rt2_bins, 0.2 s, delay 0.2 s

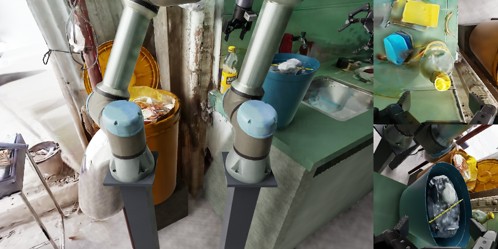R 258 -550 374, 21 67 -71, 59 50 64, 87. L 614 -219 296, 27 12 -95, -42 91 0, 87. Camera -565 2 576, 83 1 -56, 1 -100 0

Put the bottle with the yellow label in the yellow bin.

0 128 128 128 128 128 128 1 127 129 112 128 128 128 63
